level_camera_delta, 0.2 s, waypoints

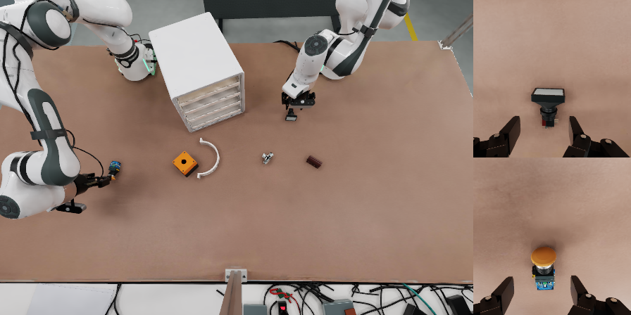R -577 854 226, 6 89 45, -99 -1 14, 70. L 249 854 552, 3 100 1, -100 3 5, 61. Camera 933, -2 94 34, 100 2 0

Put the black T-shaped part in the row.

R501499501500500500501 L499498503499501503499
